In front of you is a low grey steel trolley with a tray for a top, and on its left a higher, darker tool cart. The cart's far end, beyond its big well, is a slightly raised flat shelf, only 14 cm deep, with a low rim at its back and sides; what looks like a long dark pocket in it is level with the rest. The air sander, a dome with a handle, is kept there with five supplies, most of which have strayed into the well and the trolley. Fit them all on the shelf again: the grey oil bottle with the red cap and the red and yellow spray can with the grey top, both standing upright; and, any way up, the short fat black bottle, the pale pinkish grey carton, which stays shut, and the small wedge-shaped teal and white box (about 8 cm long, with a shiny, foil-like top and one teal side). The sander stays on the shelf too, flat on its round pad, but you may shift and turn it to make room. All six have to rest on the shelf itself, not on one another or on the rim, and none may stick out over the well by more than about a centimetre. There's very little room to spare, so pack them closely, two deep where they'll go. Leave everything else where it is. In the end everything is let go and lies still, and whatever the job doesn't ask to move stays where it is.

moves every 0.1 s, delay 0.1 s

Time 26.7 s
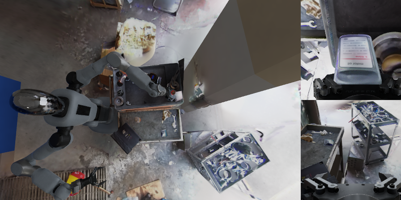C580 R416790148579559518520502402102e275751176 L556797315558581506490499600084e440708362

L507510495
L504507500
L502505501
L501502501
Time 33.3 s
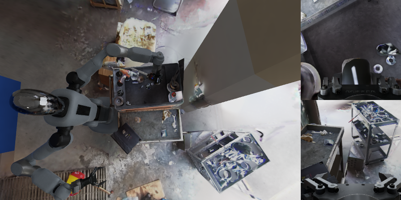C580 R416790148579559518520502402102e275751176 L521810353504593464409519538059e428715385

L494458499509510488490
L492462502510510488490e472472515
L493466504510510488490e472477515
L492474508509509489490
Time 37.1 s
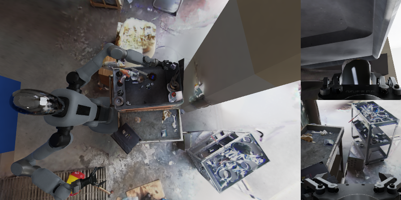C580 R416790148579559518520502402102e275751176 L563815394593536498506490599059e429725387

L511507497
L508505499
L504506500
L502504500
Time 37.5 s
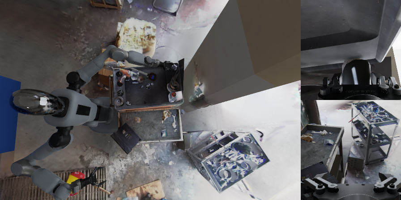C580 R416790148579559518520502402102e275751176 L566818393593537498506491599059e431729385

L501502500
hold
L500500499499500500522e497502504
L500500499499500500522e497502504
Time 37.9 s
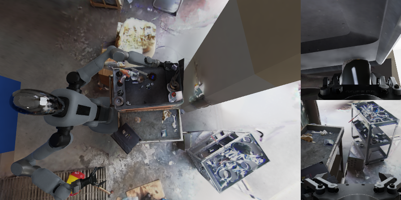C580 R416790148579559518520502402102e275751176 L567818392593537497507492599059e432730385

L500501501500499501519
L499502501500500501506
hold
hold
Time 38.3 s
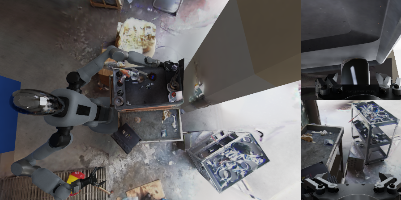C580 R416790148579559518520502402102e275751176 L567818392593537497506492599079e431730385

hold
L490494501
L481487500
L470479499
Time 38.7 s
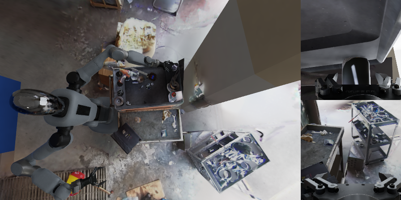C580 R416790148579559518520502402102e275751176 L565816393593537497506492599079e429727387

L462477495
L460477497e461474531
L462479496e458482531
L477489497
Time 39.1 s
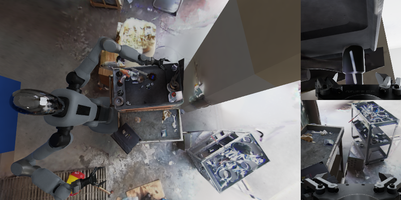C580 R416790148579559518520502402102e275751176 L549805394593537498506491599079e417716397

L492497494
L499501496
L500500499
hold
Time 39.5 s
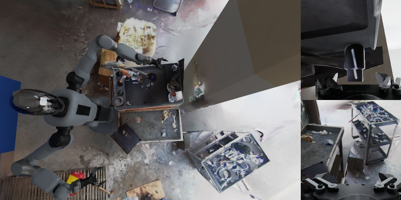C580 R416790148579559518520502402102e275752176 L547804393593537497506492600079e412715401

R501500500e500501500
R502502498501501499500e501504500
R505504496503503498500e501508501
R507507494504504497500e502513501
R509510492505505496500e504517502
R512513491507507495500e505521502
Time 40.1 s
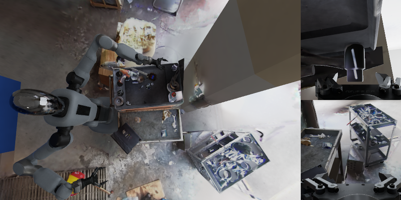C580 R418791146581556517517505402102e276755177 L547804393593537497506492600079e412715401

R515516491509508494500e507524502
R518519492510508494500e509528502
R521523493511508495500e512531501
R525525496512508495500e515533501
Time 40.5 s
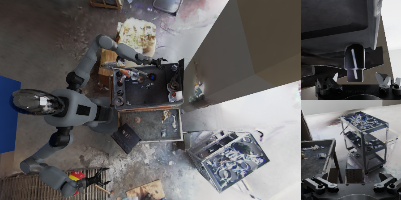C580 R426799143588546513505518402102e280767177 L547804393593537497506492600079e412715401

R529529499513508495500e518535502
R532532503513508495500e521536502
R537535508514507495500e525537502
R542537515515506497500e529538501
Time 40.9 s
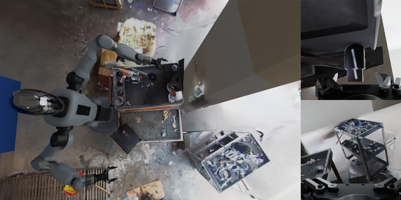C580 R439812144592538511496536407102e288781178 L547804393593537497506492600079e412715401

R547538522515505498500e533537500
R551538531514504499500e537535500
R554538539514503500500e541534500
R557535547513501501500e545532499
